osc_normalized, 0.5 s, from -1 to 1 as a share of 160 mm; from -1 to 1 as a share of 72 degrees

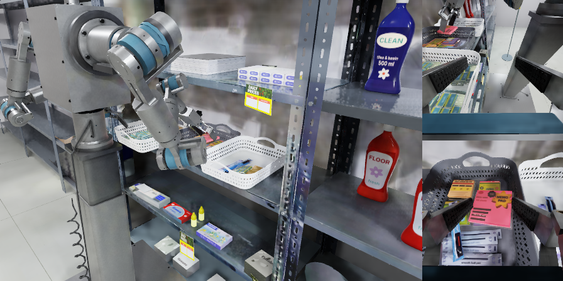R 498 -60 85, 70 5 -71, 6 -100 -1, 78. L 202 219 112, 11 -89 -45, -99 -12 0, 93. Camera -352 -954 551, 65 67 -37, 72 -69 1

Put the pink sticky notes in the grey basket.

[0.068, 0.097, -0.271, -0.006, 0.030, 0.002, -0.45, 0.000, 0.000, 0.000, 0.000, 0.000, 0.000, -0.99]
